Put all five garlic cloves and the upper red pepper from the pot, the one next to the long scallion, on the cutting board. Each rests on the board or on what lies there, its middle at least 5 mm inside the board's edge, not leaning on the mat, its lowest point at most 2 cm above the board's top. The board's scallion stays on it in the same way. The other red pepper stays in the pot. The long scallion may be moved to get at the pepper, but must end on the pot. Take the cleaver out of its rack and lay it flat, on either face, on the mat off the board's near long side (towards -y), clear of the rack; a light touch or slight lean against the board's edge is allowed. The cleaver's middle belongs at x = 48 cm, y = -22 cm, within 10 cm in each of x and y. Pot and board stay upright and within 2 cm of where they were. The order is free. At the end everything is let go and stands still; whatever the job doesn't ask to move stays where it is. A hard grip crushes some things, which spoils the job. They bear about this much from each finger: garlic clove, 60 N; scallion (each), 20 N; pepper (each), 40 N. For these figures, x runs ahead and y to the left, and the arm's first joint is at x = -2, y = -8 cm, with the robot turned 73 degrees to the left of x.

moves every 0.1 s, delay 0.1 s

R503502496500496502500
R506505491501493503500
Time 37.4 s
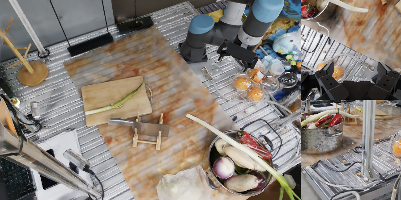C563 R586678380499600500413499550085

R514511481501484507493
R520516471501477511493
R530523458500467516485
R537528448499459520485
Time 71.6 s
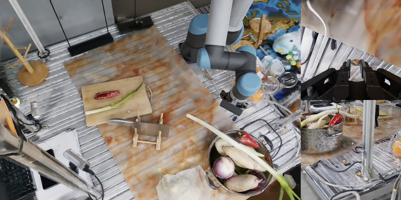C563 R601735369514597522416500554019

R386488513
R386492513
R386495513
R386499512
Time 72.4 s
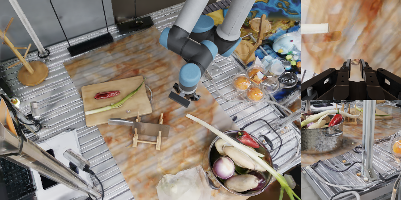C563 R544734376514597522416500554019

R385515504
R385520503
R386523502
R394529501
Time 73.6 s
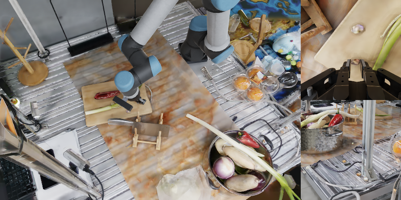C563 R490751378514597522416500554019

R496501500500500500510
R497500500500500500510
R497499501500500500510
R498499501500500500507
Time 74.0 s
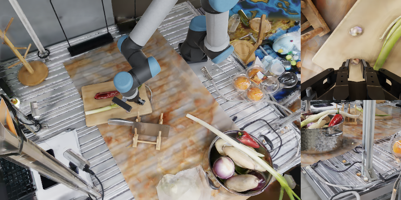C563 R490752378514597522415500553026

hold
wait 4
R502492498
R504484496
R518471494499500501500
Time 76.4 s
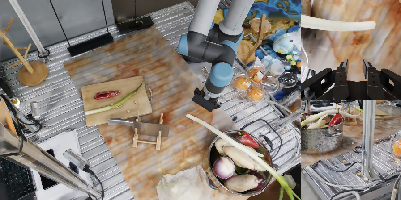C563 R574731362504600506419499559029

R617500475494502503500
R617501473494502503500
R617502471494502504500
R616503468494502504500
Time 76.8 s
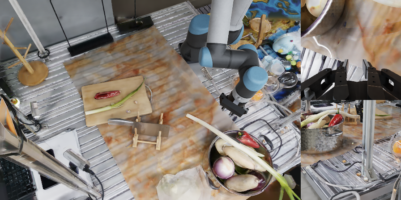C563 R601731355501600502420500560029

R615505465494502504500
R610509457494502503500
R605513451495503503500
R590523450496503503500
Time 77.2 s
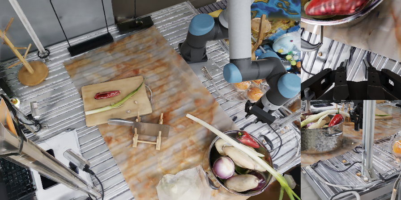C563 R627732346497600497421500562029

R577533451496503502500
R555537462497502502500
R537538473
R522529484
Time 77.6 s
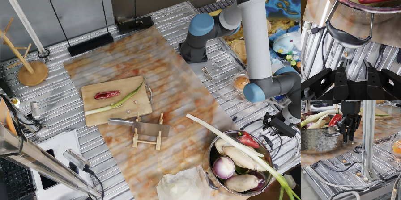C563 R646738334495600494423500564029

R512520491
R507512496
R504506499
R503503500
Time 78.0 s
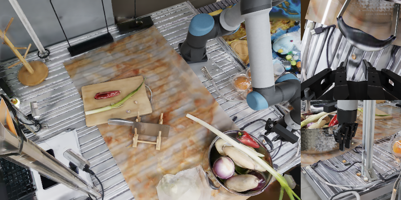C563 R649744330494600493423500564029

hold
hold
R500498501
R499498501
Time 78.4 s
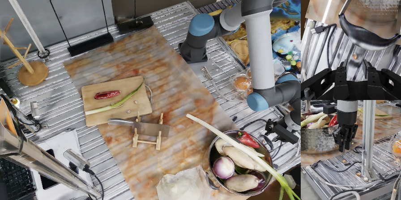C563 R650745330494600493423500564029

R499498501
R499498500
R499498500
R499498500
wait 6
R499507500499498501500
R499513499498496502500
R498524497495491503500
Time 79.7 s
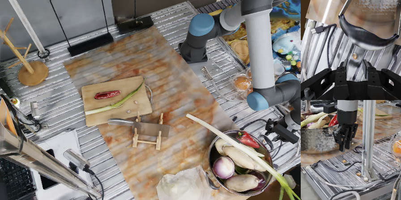C563 R650744330494600493423500564029

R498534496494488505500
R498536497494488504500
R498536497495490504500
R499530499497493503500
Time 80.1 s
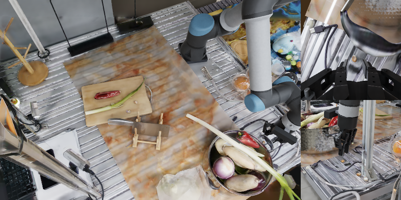C563 R649750329492599488418500557029

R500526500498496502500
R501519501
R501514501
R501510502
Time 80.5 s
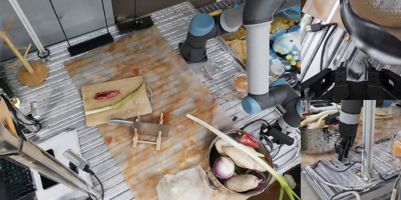C563 R648756328491598485416500554029

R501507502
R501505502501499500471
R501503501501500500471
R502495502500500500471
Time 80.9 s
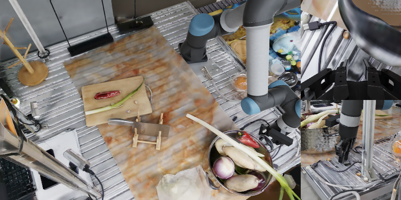C563 R648758329491598485415500553029

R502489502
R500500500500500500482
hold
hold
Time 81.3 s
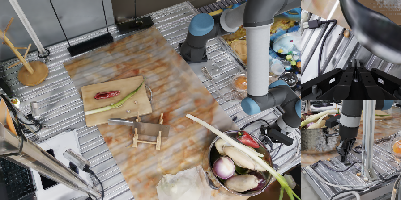C563 R649758329491599486415500553001

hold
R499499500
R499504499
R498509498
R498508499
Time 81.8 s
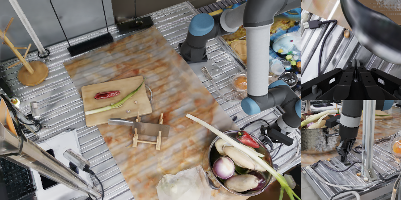C563 R649758329491598485415500553001

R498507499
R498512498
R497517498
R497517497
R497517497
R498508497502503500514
